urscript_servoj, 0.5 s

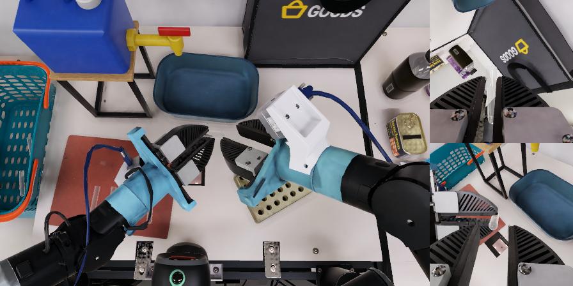R joints 25 63 -58 34 47 -27, 247 -58 408, 43 67 -61, 71 -66 -22, 29. L joints -57 71 -30 -29 -25 -116, 267 -3 355, 72 -65 -22, 62 47 63, 9. Camera 112 -23 849, 28 0 -96, 0 -100 0
servoj([0.4358, 1.0973, -1.0170, 0.5921, 0.8288, -0.4766]) # right
rq_move(179) # right
servoj([-0.9861, 1.2379, -0.5282, -0.5071, -0.4383, -2.0198]) # left
rq_move(231) # left

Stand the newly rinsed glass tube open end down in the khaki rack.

servoj([0.4395, 1.1098, -1.0180, 0.6169, 0.8226, -0.4994]) # right
rq_move(175) # right
servoj([-0.9887, 1.2312, -0.5192, -0.5214, -0.4333, -2.0034]) # left
rq_move(255) # left
